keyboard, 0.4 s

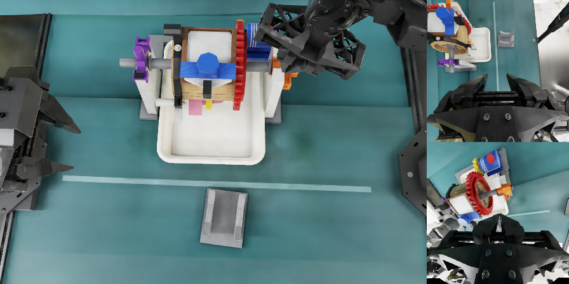R 114 540 299, -21 97 10, 92 23 -32, 0. L -218 527 158, 59 81 -3, -7 2 -100, 51. Camera 785, -1 95 30, 100 1 0

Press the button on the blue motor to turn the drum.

R> a10 f18 w46 k5 e23 l2
